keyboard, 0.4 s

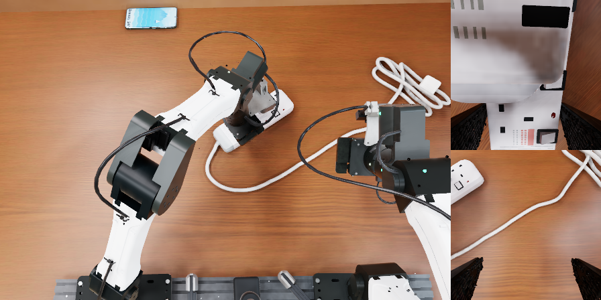R 264 709 249, 3 87 49, 100 -2 -3, 88. L 22 854 363, 13 99 8, 56 -1 -83, 69. Camera 873, -2 94 33, 100 2 0

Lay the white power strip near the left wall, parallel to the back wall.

L> a11 r24 x41
